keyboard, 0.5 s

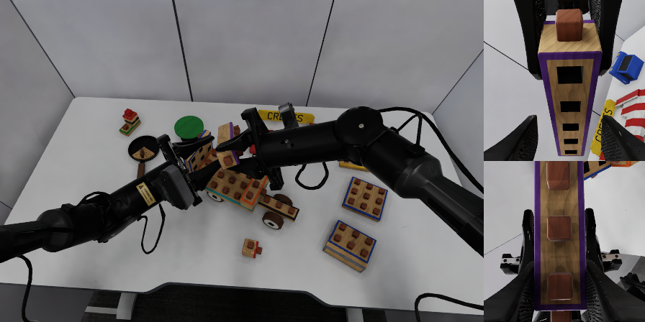R -23 416 293, -84 50 21, 36 80 -48, 31. L -56 447 323, 78 1 62, 35 81 -46, 46. Camera 695, 0 83 56, 100 0 0

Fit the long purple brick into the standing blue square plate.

R> x31 L> d15 w11 k1
